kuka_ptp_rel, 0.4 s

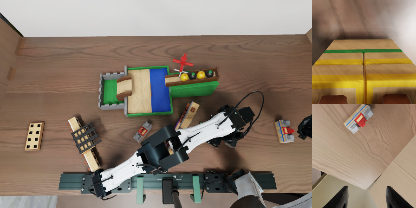R joints -58 63 79 -76 0 -109, 126 -453 294, 26 -41 -87, 71 -53 47, 37. L joints -67 142 121 -69 -1 52, 198 -186 42, 1 0 -100, -89 46 -1, 63. Camera 60 37 806, 34 2 -94, 0 -100 -2

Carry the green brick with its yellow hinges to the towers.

R: GRIP(37.1)
L: PTP_REL {A1 0.00, A2 0.07, A3 0.01, A4 -0.04, A5 0.00, A6 0.02}
L: GRIP(50.0)
